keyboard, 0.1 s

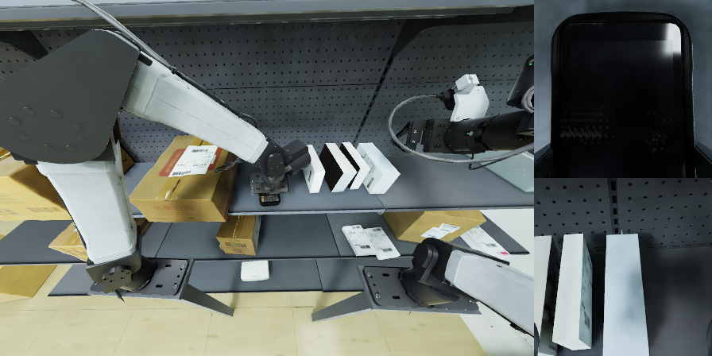R 374 204 337, 3 57 82, 100 1 -4, 98. L -3 395 355, -6 86 51, 100 2 9, 71. Camera 417, -1 70 71, 100 2 0

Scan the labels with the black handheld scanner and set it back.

L> a1 r12 e1 j1 x21
